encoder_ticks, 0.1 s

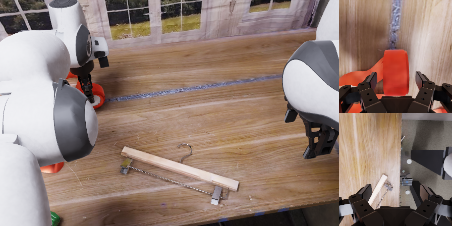R joints -1 -42 1 -155 0 112 44, 320 -253 305, -3 0 -100, -100 0 3, 85. L joints -2 54 -3 -71 3 124 33, 753 199 67, 0 -1 -100, -99 -12 0, 68. Camera -16 77 860, 62 -12 -78, -18 -98 0
2036,1576,2055,286,2052,3320,2552,85,2029,2659,2015,1242,2077,3463,2426,68

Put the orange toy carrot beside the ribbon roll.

2036,1576,2055,286,2052,3320,2552,85,2029,2660,2015,1248,2076,3455,2427,68
